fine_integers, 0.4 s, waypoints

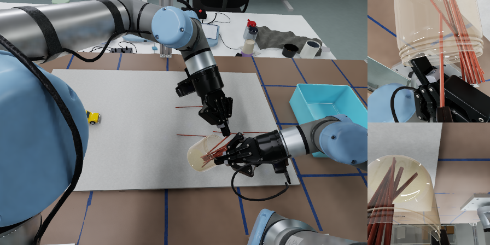R 289 -151 169, -1 87 -50, -100 -1 1, 4. L 342 -164 237, -69 -37 -62, 63 -73 -26, 2. Camera 4 2 711, 61 -9 -79, -5 -100 7
28922,-15083,16851,-15922,15830,9248,408,34181,-16361,23668,25387,11168,-13304,179

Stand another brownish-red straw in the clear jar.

28906,-15100,16829,-15931,15824,9243,0,33874,-14893,20891,24987,10623,-13407,37
